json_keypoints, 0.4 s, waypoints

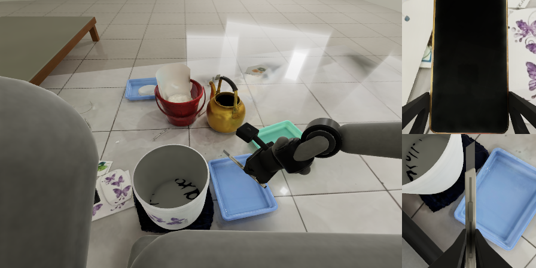R 384 -76 279, 31 35 -88, 70 -72 -4, 9. L 368 470 86, 40 27 -88, 53 -85 -1, 78. Base. Camera 64 63 753, 69 0 -72, 1 -100 2
{"right": {"points": [347.2, -117.9, 384.8, 373.7, -65.2, 279.2, 393.9, -85.9, 278.0]}, "left": {"points": [319.9, 438.4, 191.5, 394.2, 429.0, 85.7, 341.9, 511.9, 87.0]}, "base": [0.0, 0.0, 0.000]}

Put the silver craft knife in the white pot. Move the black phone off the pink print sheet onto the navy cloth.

{"right": {"points": [355.7, -72.5, 397.3, 386.9, -22.4, 292.3, 401.4, -36.2, 292.0]}, "left": {"points": [349.8, 436.2, 192.0, 413.9, 437.7, 86.6, 388.4, 488.2, 87.0]}, "base": [-0.1, 0.1, 0.000]}
